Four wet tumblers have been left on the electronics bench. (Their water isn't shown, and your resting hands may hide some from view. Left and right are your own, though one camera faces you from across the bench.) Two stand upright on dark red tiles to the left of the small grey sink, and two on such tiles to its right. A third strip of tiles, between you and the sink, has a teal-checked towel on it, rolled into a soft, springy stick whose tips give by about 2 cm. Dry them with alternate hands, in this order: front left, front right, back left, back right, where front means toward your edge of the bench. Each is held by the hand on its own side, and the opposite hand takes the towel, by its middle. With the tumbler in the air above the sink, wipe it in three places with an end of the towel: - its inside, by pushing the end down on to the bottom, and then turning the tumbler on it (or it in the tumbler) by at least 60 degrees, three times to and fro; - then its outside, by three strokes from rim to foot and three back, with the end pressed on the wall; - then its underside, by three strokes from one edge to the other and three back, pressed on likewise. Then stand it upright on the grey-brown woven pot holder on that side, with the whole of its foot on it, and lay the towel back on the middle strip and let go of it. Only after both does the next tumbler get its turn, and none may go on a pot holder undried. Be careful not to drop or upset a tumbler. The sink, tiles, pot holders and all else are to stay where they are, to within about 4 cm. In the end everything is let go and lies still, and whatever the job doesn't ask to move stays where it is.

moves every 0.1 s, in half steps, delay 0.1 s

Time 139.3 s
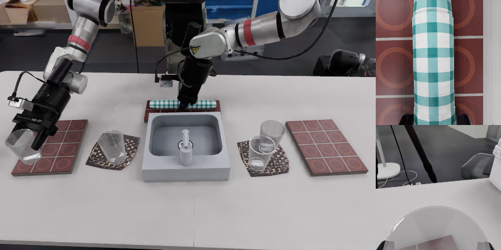C544 R390633370476526406403500524066e426572470 L500645429469595500501500600032e572553410

R502492500 L500492500
R500484500 L500484500
R510466500498490498490 L500454486502500512490
R520454501498480498490 L499428470503502522490e562462490
R544450507498470498490 L501418458503504530490e578450494
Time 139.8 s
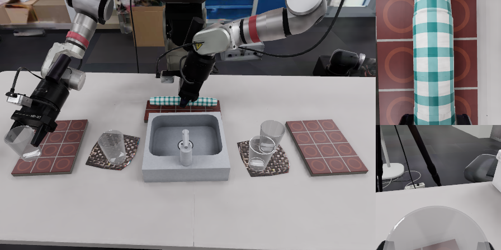C544 R391628370481526405402501520066e423570473 L500639427464593502502499600032e576550409

R568450512496464496490 L497416462505502536490
R580450514496460496490 L501414460505502538490
R578450514496460498490 L501412460503504540490
R576450514496460498490 L503416458503504538490
R574450514496460496490 L503418462505504538490
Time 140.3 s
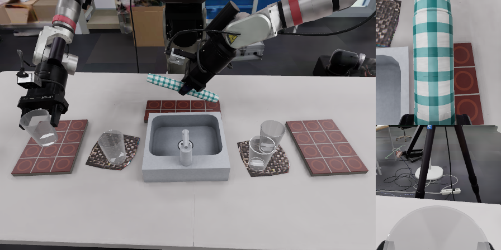C544 R409615373514523404401504487066e410561482 L500617418436576507506496600032e593534407

R572450514496460496490 L503420462505504538490
R572452514496460498490 L505424462503504538490
R562460512496460498490 L505436466503504538490
R552464509496460496490 L503448472503504536490
R528478501498476498490 L504476484501502520490
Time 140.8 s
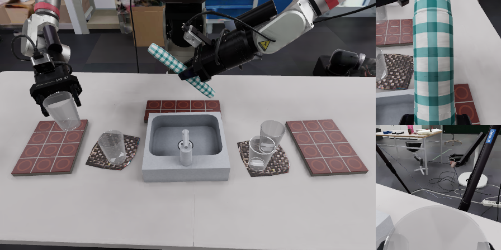C544 R426604377548519414412506452066e397551481 L500598410413548513512494599032e597519404

R508492498498494500490 L502494494e508504508
L500500500
hold
hold
hold
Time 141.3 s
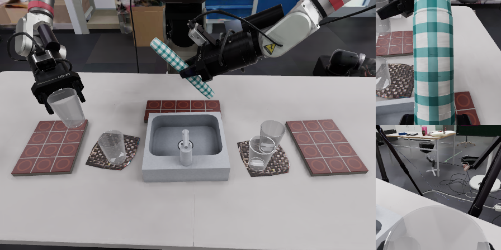C544 R429602377553518417416506447066e395549478 L501596408411543514512494599032e598519404

hold
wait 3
L496494498500500502490e502502502
L484482492502500510490e502510504
L470462485503498522490e502520508
L461446479501498530490e502530512
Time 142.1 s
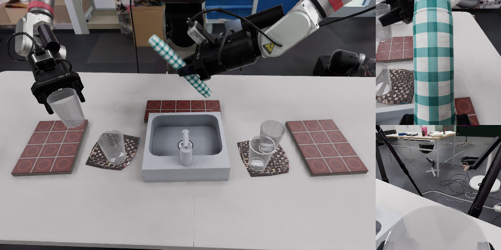C544 R429602377553518417415506447066e395549478 L498593407409538514513494599032e599520405

L461434475503500536490e504538516
L469428471503502540490e505544522
L481426468503502538490e505546526
L497432470503502536490e507544530
L513440472503504532490e507544534
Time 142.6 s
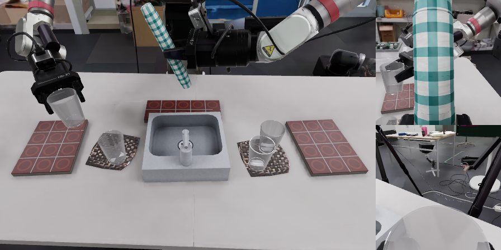C544 R429602377553518417415506447066e395549478 L491575401401506516516496599032e600530410

L525456473503504524490e509542536
L535468475503504520490e509538538
L540480481502504514490e507532534
L538490485502502508490e507524530
L530496489e507518524
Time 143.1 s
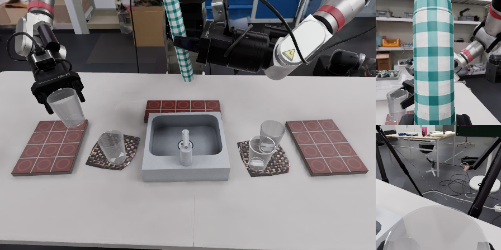C544 R429602377553518417415506447066e395549478 L499565395403487521521497598032e602539418

L520500493e504512516
L508500498e500504506
hold
hold
hold
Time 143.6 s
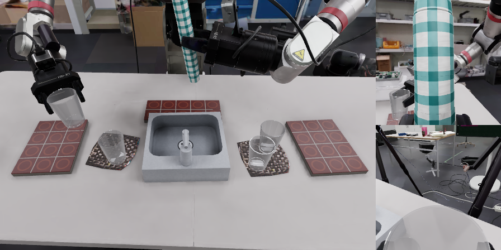C544 R429602377553518417415506447066e395550477 L502565394403486521521496598032e603541422

hold
R518506500500496498490e502506492
R570520498502486496490e511522478
R642532500504472490490e527542459
R702534507502460488490e540556441
R739526522500448490490e550558425
R753512541496442492490e558552416
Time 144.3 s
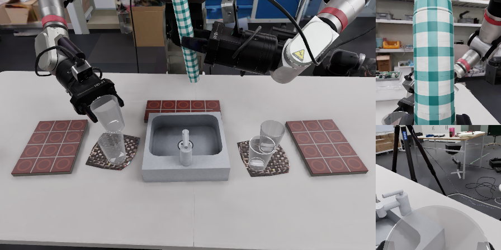C544 R461608378572515432430511429066e401558468 L502565394403486521521496598032e603541422

R740500558492440494490e560542414
R708494571490444498490e558532420
R654492566490454500490e546518439
R591494546492472502490e529510461
R533498519496490502490e510502486
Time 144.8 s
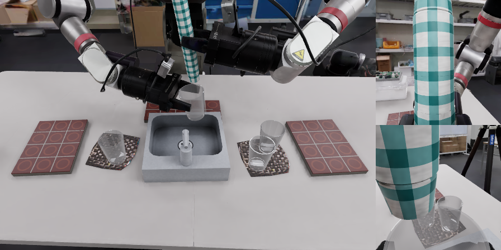C544 R512608392595509470470506405066e414567450 L502565394403486521521496598032e603541422

R506502506
hold
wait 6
R498478502498484500490
R494456502496468500490
R486422498492460500490
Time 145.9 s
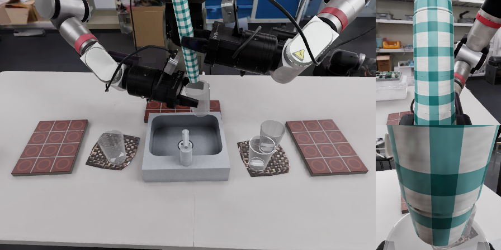C544 R514605394598509480480505402066e413565444 L502565394403486521521496598032e603541422

R482404502492460500490
R482402502490460498490
R484410502490460498490
R488434502492466500490
R490452500494472502490
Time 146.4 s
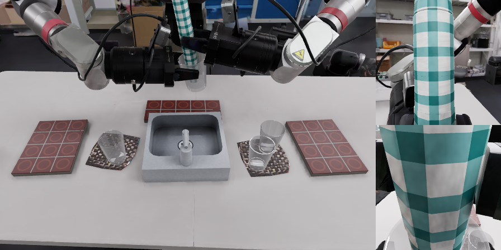C544 R510583394599508515515498401066e406551426 L502565394403486521521496598032e603541422

R494478500496484502490
R498492496
hold
hold
hold
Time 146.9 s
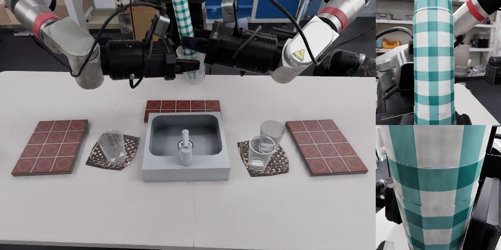C544 R509578395597509524525496403066e406548422 L502565394403486521521496598032e603541423

R500500498502514500490 L500500498498486500490
R500500498506526500490 L500500498496472500490
R498500500508532498490 L502500502496464500490
R498498498508536498490 L502500500494462500490
R498498500508536500490 L502500500494462500490
R498498500506534500490 L502500500496462502490
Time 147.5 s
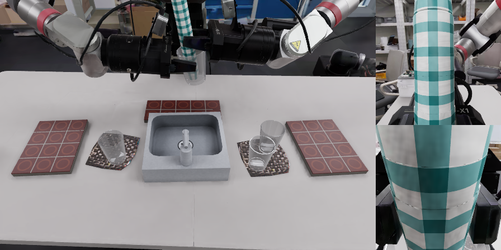C544 R509579394600509499499501400066e400550432 L502565393401486494494502600032e608544434

R498498500506536500490 L502500502496460502490
R496498498508536500490 L502500500496460500490
R498498500506534500490 L504498500496464500490
R498498500506532500490 L504498500496466502490
R500498504502504498490 L502500500500494502490
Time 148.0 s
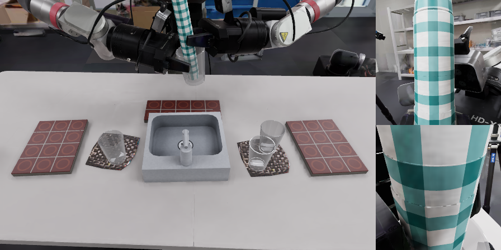C544 R509579393594511469468506405066e397553444 L502565393409485462460508591032e608550452

R500498502496478498490 L500500502506522500490
R498498496492468500490 L502502498506536498490
R500500500494466500490 L500502502506538500490
R500500500494466500490 L500504500504538498490
R500500500494466500490 L500502500506538498490
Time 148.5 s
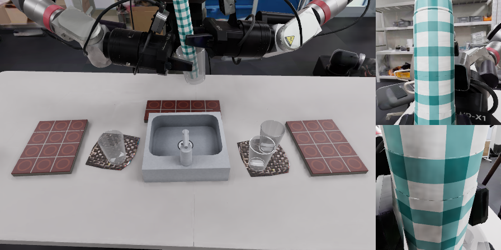C544 R509578394599508488488503401066e398551437 L502565394403485482481502598032e609546442

R500500500494464500490 L500502498506538498490
R502500502492464500490 L500502500504540498490
R502498500492468500490 L502502498504538498490
R500498500494470500490 L500502498506534500490
R500500498500496500490 L500502496500504500490
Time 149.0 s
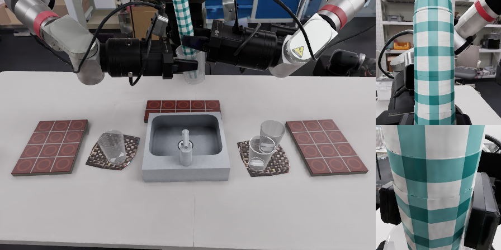C544 R509578395598509519520497402066e403548425 L502565394402485516517497599032e605541426

R502500496504522500490 L500502496494476498490
R500500502508532500490 L502502502496464500490
R498498500508534500490 L502500500496462500490
R498498500508536500490 L502500500496462500490
R498498498506536500490 L502500500494462500490
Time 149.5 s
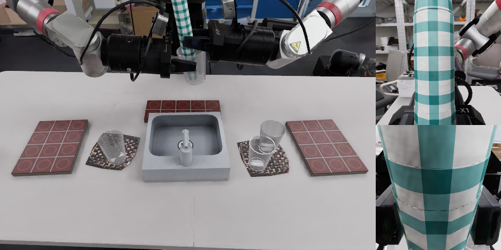C544 R509579394600509499499501400066e400549431 L502565393401486494494502600032e608543434

R498498498506536500490 L502500502494462500490
R498498498506536500490 L502500500496460500490
R498498500506534498490 L502498500496462502490
R498498500506530498490 L504498500496464502490
R500498502502504498490 L502500500502494502490
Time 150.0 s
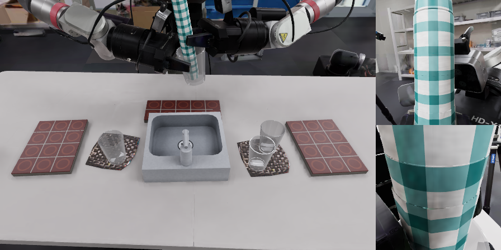C544 R509579393594510469468505405066e397553444 L502565393409484461460508591032e608550452

R500498504496480500490 L502500502506524500490
R500498500494468500490 L502502498504536498490
R500500502494464500490 L500502500506538498490
R500500498494466500490 L500504500506538498490
R498500498494466500490 L500502500504540498490
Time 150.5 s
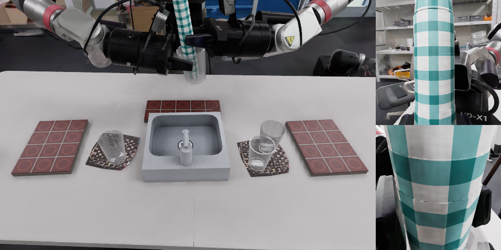C544 R509578394599508489488503401066e398551437 L502565394403485482481502598032e609546441

R500500500494464500490 L500502500506540498490
R502498502492464500490 L502502498506538498490
R502498502492468500490 L502502498504536500490
R500500500494470500490 L500502498504534500490
R502500498500496500490 L498502496500504498490
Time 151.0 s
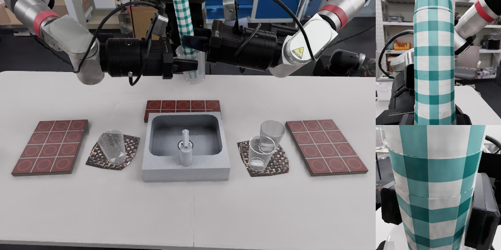C544 R509578395597509522523496403066e403548425 L502565394403485519520496598032e606541426

R502500496504522500490 L498502496496476498490
R498500500508532500490 L502502502496464500490
R498498498506534500490 L502500500494462500490
R498498500506536500490 L504500500494462500490
R498498500508536500490 L504500500496462500490
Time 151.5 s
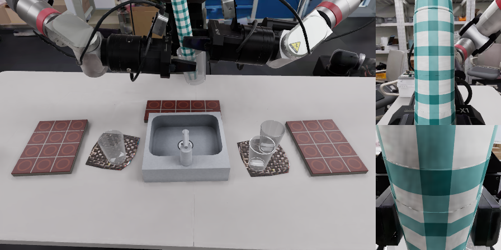C544 R509579394600509499499500400066e400549431 L502565393401486494494502600032e608543433

R498498500508536500490 L502500500496460500490
R498498498506536500490 L502498502494460502490
R498498500506534498490 L502498500496464502490
R498498500506532498490 L502500500498466502490
R500498502502504498490 L502500500500494500490
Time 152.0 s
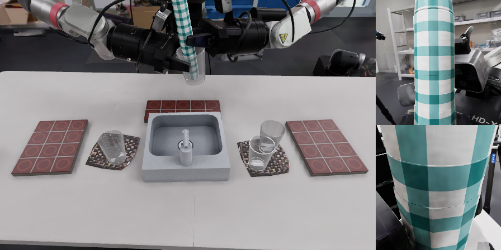C544 R509579393594510469468506405066e397553444 L502565393409484462460508591032e608550451

R500498504498478500490 L502500502506522500490
R498500498494468502490 L502502498504536498490
R500500500492466500490 L500502502506538500490
R500500500492466500490 L500502500506538498490
R500500500494464500490 L500502500506540498490
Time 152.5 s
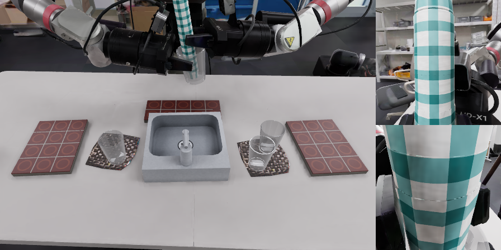C544 R509579394599509491491502400066e399550435 L502565394402485485485501599032e609545439

R500500500494464500490 L500502498504540498490
R500500500494466500490 L502504498504538498490
R502500500494468500490 L502502500504536498490
R502498500494468500490 L500502500506534500490
R502498500496482500490 L498502498504520500490
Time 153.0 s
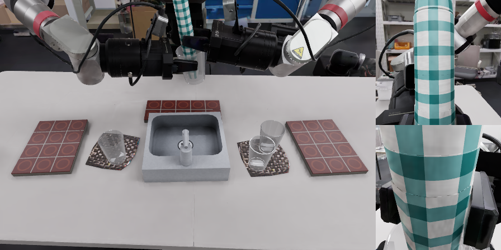C544 R509579395598509519520497402066e404548424 L502565394402485516516497599032e605540424

L498502496
hold
hold
hold
R502512500500502500490 L500490500498496500490
R504524500502504500490 L496478500
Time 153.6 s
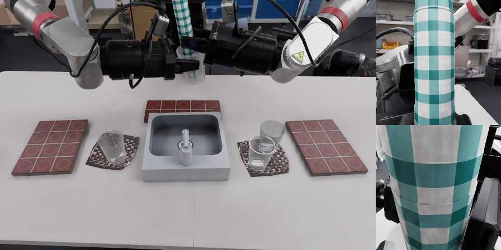C544 R509579394597509524524496403066e406548421 L502565394403485520521496598032e603540420

R504532500502506500490 L496470500500494500490
R504532500502508500490 L496468500500494500490
R504532500502508500490 L496470502498494500490
R504530500502506500490 L496470500498494500490
R504530500502506502490 L496468500500494500490
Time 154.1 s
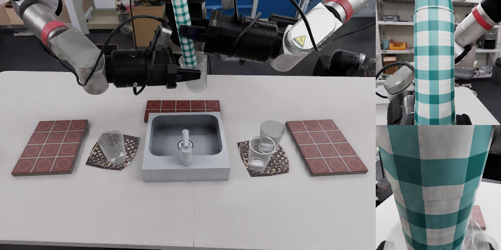C544 R510585394598508519519497402066e408551423 L501558394402486515516497599032e606537422

R504532500502508502490 L496468500500494502490
R504532502502508500490 L496470502498494502490
R502520502 L498482500
R490508498500506500490 L508494496488490494490
R480502497500510500490 L518502488474484487490
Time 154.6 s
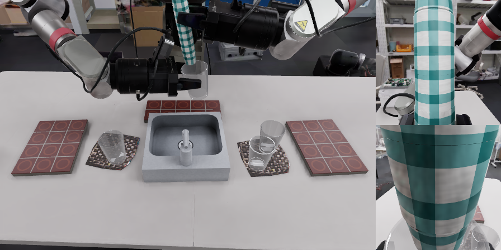C544 R511592395599509514514498401066e410555426 L500552394401487510510500599032e609534424

R474500499502512502490 L522504487470482485490
R474500499502512500490 L522506487470482487490
R476498499500512500490 L522510489472484487490
R476500499500512500490 L522512487472484487490
R478498499500512500490 L522514487474484487490
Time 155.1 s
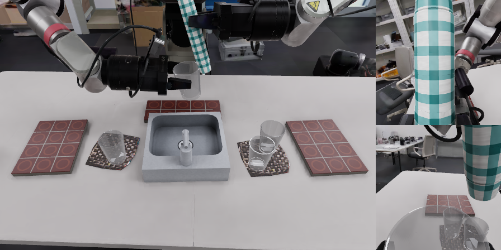C544 R506592395600509505505498400066e405554432 L505554390400500496496526596032e615529430

R478498499502512502490 L522514489474484487490
R478496501502510500490 L520514489474486489490
R478498501500510500490 L518516490476486489490
R480498499500510500490 L518518490478486489490
R482496498500510500490 L518518492478486489490
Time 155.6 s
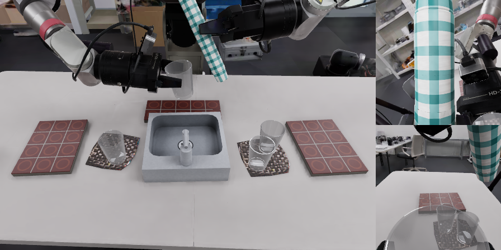C544 R501591395599509495496499400066e400553438 L510559386402509481488549586032e618528437

R482496498500510500490 L518518490476486489490
R482498500500510500490 L516518492476486491490
R482498498500510502490 L516518492478486491490
R482496500502510502490 L516518492478486491490
R484496498502508500490 L516520490478486489490
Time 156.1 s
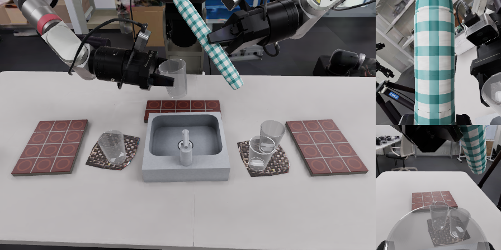C544 R497590395599510487487499401066e397552443 L515564383407513466484569571032e618532445

R486496500500508500490 L514520492478486489490
R486496498500510500490 L514520492476488491490
R486496498500510500490 L514520492478486491490
R486498498500510500490 L516524490478484489490
R486496498500510500490 L514522492476486489490
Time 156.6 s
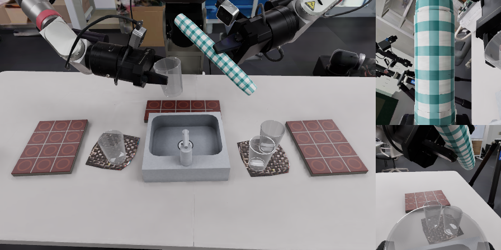C544 R494589394597509479479499402066e395551448 L519570381413514452484584552032e615539455

R488498500502510502490 L514522492476486489490
R490496498502510502490 L514524492476484489490
R492496498500510500490 L514526494474482489490
R492496498500512500490 L514526494472482489490
R494498498500512500490 L512526494472482487490
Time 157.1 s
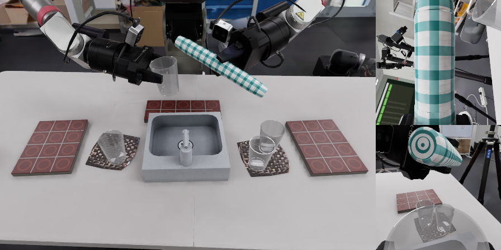C544 R491588394595510470469500405066e393551454 L522576379423508436490596525032e604551470

R496498498500512500490 L510526494472482487490
R500498498500512500490 L508524496472480487490
R502498498502512500490 L508524496472480487490
R510498494502506500490 L496516502484488492490
R518498492 L486508506
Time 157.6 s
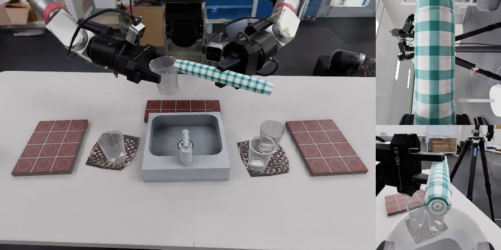C544 R492588394592511461461500408066e394552459 L523582378434500425499600501032e588561481

R514486494 L488512504498500494490
R502474500 L496522502494500486490
R498470502 L502526500494500486490
R498472500 L500526500492500482490
R498472498 L500528500489500476490
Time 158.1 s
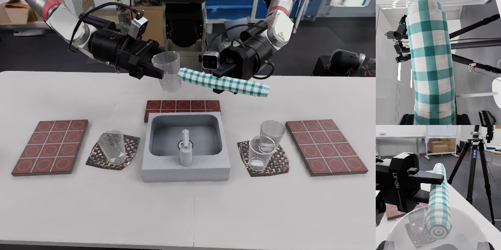C544 R493584393592511461461501408066e393551457 L522587378435503424508600496032e585562483

R500476498 L500520500491500480490
R500498498 L500496500502500502490
R500518498 L498476500509500520490
R500526498 L498470500509502524490
R502528500 L496468502509502526490
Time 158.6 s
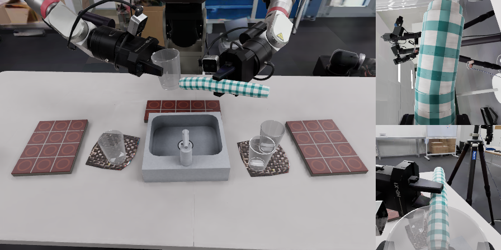C544 R493583393592511461461500408066e392550457 L522588378435504424510599497032e584562483

R502528500 L496466502509500526490e496500506
R502528500 L496468502509500526490
R500504502 L500492502500500504490
R500482502 L502516500492500482490
R498474502 L502526500489500476490
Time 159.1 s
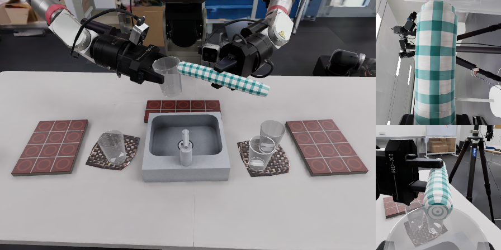C544 R494587392592511461461500408066e394552457 L521583378434499425497600501032e584562483

R498472502 L502528500491500476490
R498468500 L500528500489500474490
R498470500 L500528500489502474490
R498494498 L500502500500500498490
R500518498 L498478500509500520490
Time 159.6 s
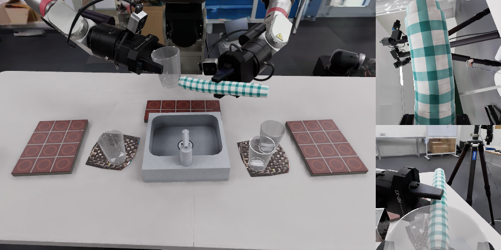C544 R493581393592511461461501408066e392549457 L522590378435506424517598493032e583563483

R500526498 L498470502509500524490
R500528500 L498470502509502524490
R502530502 L496468502511502526490
R502530502 L496468502509500524490
R500504502 L498492502500500504490e492502506
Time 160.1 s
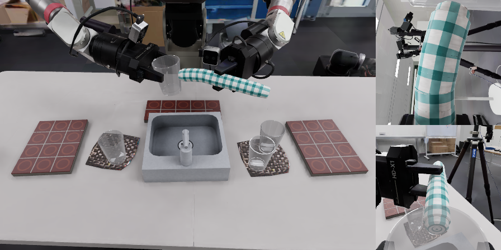C544 R494587392592510461461500408066e394552457 L522583378434499425496600502032e584562483

R498482502 L500516502492500484490
R498474502 L502526500489500476490
R498472502 L502528500489500476490
R498470500 L502528500489500474490
R498470500 L500526500491500476490
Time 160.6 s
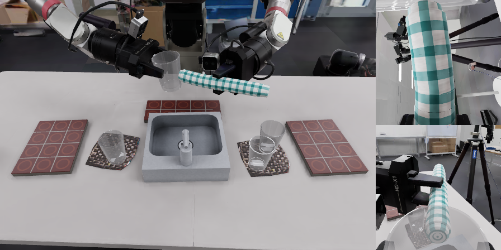C544 R494583393592511461461501408066e393551457 L522587378435503424511599495032e583563484

R498494498 L498502500500500498490
R500518498 L498480500506500518490
R500526498 L498470500509502524490
R502528500 L498468502509502526490
R502530502 L496466502509500526490
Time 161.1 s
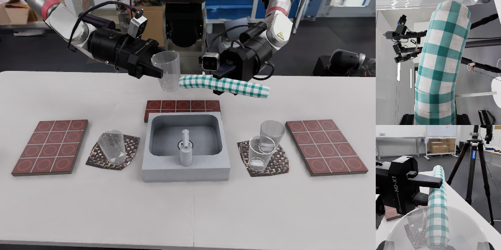C544 R493584392592510461461500408066e393551457 L522586378434502425505600498032e583563483

R502528502 L496468502511500524490
R496504504496500492490 L502490498513502522490
R490484506492500484490 L508514496515504520490
R488480504494502482490 L512522494514504518490
R488478504494502484490 L512522496514504516490
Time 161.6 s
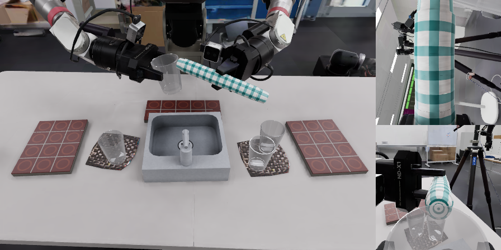C544 R493585393592502461461500408066e397555461 L522584378433497425484598510032e584563482

R488476504494502484490 L510524494514504518490
R488476502494500482490 L510524494514504518490
R488476502494500482490 L510524494514502518490
R488474502494502482490 L510526496516504518490
R490476502494502484490 L510524496514504516490
